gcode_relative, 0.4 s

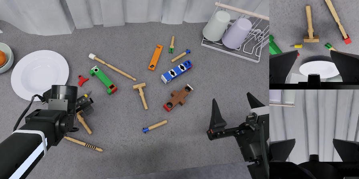R 246 -278 280, 99 -11 -9, 11 99 -1, 89. L 387 154 96, 37 8 -92, -31 95 -4, 75. Camera 157 6 756, 36 -11 -92, -29 -96 1

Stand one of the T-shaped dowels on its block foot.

T2 G91 G1 X10.0 Y-5.6 Z-20.3 A-0.5 B4.3 C1.2 S74.0
